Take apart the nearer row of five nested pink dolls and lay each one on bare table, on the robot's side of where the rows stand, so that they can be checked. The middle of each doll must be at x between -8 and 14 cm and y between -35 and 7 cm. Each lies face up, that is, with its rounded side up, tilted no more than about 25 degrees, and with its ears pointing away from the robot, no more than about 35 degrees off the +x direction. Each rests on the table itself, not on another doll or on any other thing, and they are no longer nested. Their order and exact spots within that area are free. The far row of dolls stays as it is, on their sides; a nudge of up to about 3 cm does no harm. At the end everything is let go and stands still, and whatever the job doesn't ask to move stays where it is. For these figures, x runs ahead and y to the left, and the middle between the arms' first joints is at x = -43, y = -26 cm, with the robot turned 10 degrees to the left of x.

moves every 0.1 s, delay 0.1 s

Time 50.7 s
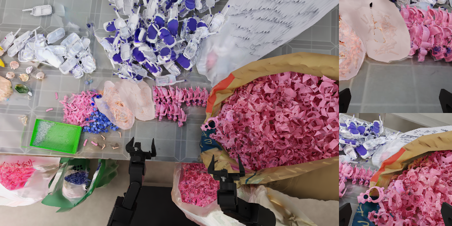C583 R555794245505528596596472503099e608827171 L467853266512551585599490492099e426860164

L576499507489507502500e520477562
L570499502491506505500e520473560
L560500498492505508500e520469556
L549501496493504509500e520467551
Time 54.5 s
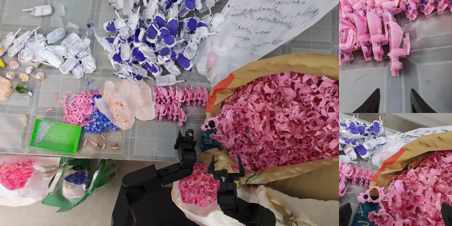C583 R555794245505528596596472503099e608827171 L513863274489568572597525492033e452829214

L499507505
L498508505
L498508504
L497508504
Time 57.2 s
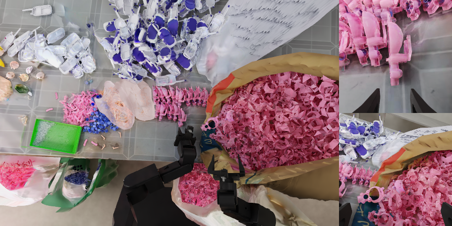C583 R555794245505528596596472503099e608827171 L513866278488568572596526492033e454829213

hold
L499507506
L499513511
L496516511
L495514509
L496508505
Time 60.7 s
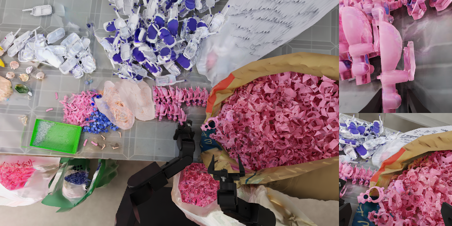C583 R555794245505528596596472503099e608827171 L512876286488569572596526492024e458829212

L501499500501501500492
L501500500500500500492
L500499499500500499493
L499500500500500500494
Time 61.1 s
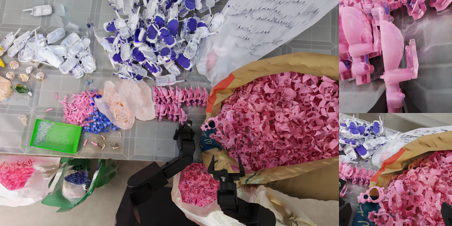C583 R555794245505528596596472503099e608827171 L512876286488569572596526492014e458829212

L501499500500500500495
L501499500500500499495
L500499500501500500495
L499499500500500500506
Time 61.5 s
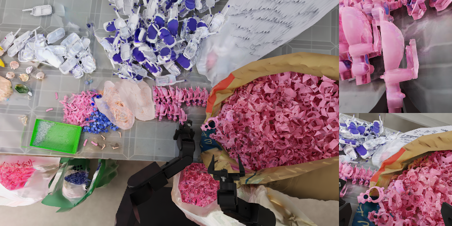C583 R555794245505528596596472503099e608827171 L512876286488568572596526492012e458829212

L504498495
L508496490
L512493486
L516488486
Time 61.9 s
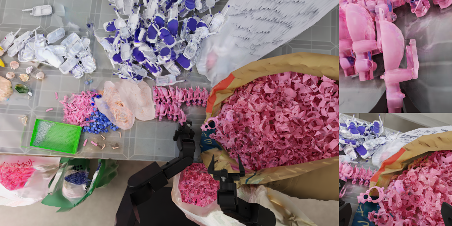C583 R555794245505528596596472503099e608827171 L511875284485569571596527494012e458829213

L515482487499501490500
L513479487496500483500
L510478485494499478500
L500482486493497479500
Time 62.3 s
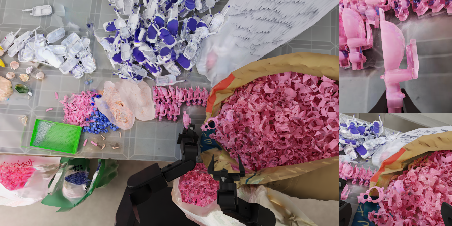C583 R555794245505528596596472503099e608827171 L518868279495572569599514492012e457829212

L500487481492497480500e479511494
L505485480494498480500e483512492
L507484480495499480500
L506488477493498479500
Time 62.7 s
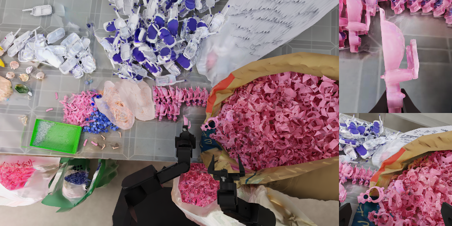C583 R555794245505528596596472503099e608827171 L519863273513578561599487496012e450833210

L504491477493497479500
L504490478494497479500
L503491478494496480500
L504492477493497480500
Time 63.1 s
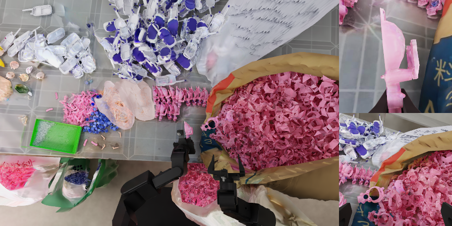C583 R555794245505528596596472503099e608827171 L521860264532578554592461503012e448841202

L506493476493497479500e497521474
L507492477494497479500
L506493479495497480500
L507495480493497480500
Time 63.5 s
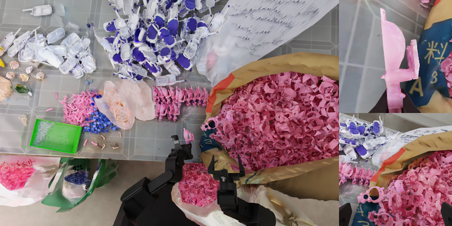C583 R555794245505528596596472503099e608827171 L523860256549573549579439511012e447849192

L507495485495498486500
L505494490498498487500
L504497490497498486500e499510481
L503500488495497487500e498509481
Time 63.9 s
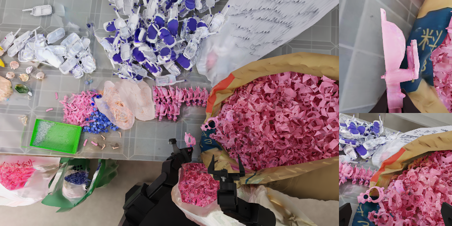C583 R555794245505528596596472503099e608827171 L525860251562565545565426517012e448855183

L498499493498498493500
L497499497498498492500
L499501496498498490500
L498505495496497490500
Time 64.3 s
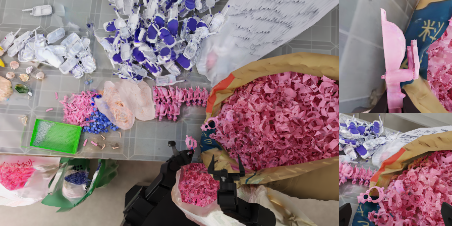C583 R555794245505528596596472503099e608827171 L526861249568559544556420521012e448858178

L501505494495498490500e496505487
L502502497497498493500e494502496
L496502501
L494503501
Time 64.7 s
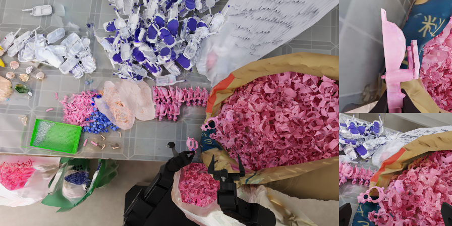C583 R555794245505528596596472503099e608827171 L528862247574553543546415526012e448859173

L495503500
L495503500
L495503500
L495503500
L495503500
L495503500
L496502500
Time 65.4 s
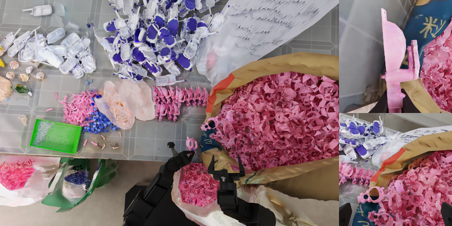C583 R555794245505528596596472503099e608827171 L527862247573553543546415526012e447859173

hold
hold
hold
hold
hold
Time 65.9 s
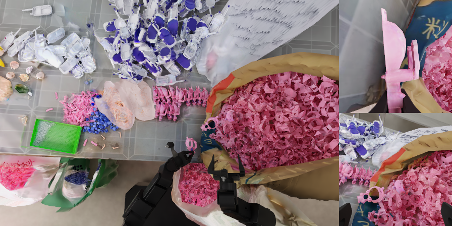C583 R555794245505528596596472503099e608827171 L527863247573553543546415526012e446859173

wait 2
L500507500502502501500
L500515500504503501500
L498520499
L500521497497501503500e491499502
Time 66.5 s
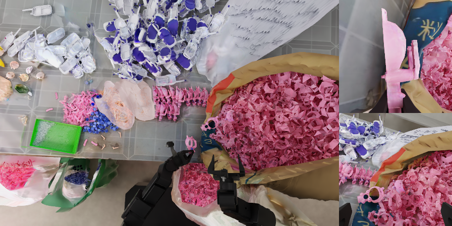C583 R555794245505528596596472503099e608827171 L526864248574551544546414521012e445860173

L502511498498501501540e494498505
L500506501500501502540
L501501503500500501527
L502500502500500501507
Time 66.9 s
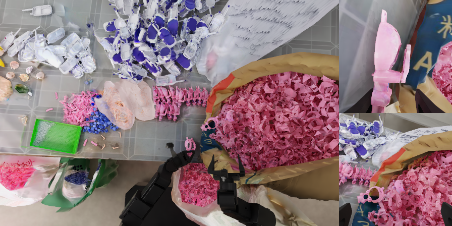C583 R555794245505528596596472503099e608827171 L526868246574553542547415523048e443860172

L502500502
L502499502
L503499502
L496502498
L489505494
L481500492503501508500
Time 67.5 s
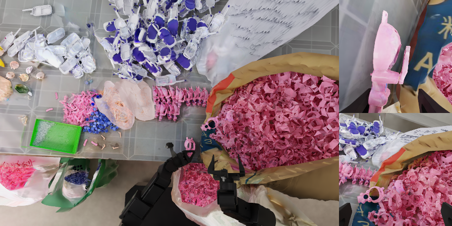C583 R555794245505528596596472503099e608827171 L525869246573553543548415523051e442860172

L479494488505501515500
L489477497509502517495
L499466506510504516495
L502463519511504516492e498473554
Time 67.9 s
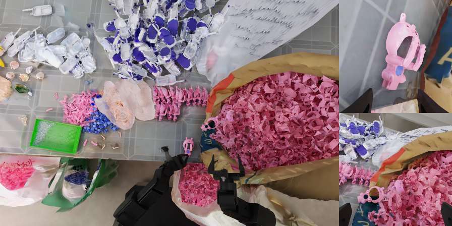C583 R555794245505528596596472503099e608827171 L516870242560567544565427522048e436858176

L498472524510503517492
L495483526509502518492
L495490528508502519494
L493498530507501520500
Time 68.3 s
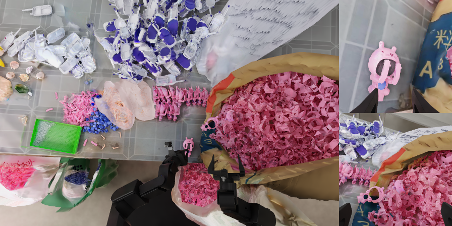C583 R555794245505528596596472503099e608827171 L516860251546573550581442511036e435846196

L491499532507500520500
L491502531506500521500
L492501532507500521500
L492501533507500520500e515472524
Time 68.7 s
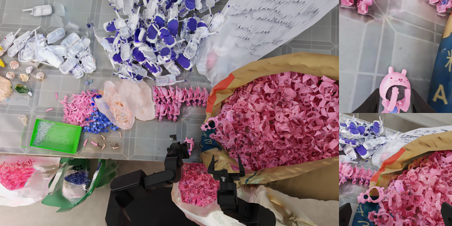C583 R555794245505528596596472503099e608827171 L513859261527579555593464506034e437833210

L494503530507500520500e518475519
L499506526506500519500
L503502524506502519500
L501501525507501519500
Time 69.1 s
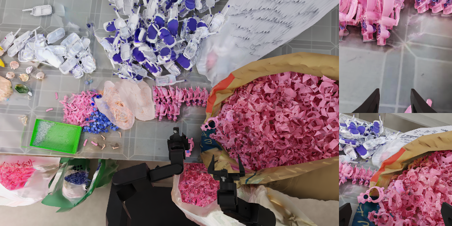C583 R555794245505528596596472503099e608827171 L509862272505579561599490504034e442823218

L498502525508500519500
L502502515505501512500
L503500513505501512500
L502500514506501513500
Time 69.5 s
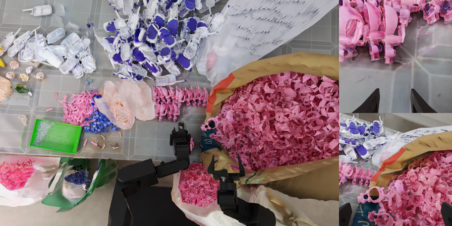C583 R555794245505528596596472503099e608827171 L507864279490574566599511503034e449817221

L504499513506501512500e522496499
L504499510504500507500e514502497
L503504506
L503506505
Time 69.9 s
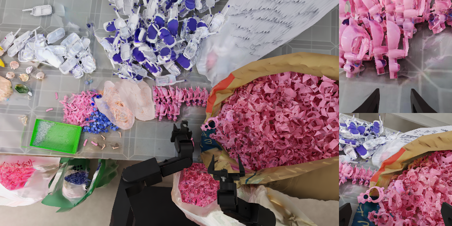C583 R555794245505528596596472503099e608827171 L506865284481568571597524503034e454815221

L504504505
L505504504
L505504503
L506502500
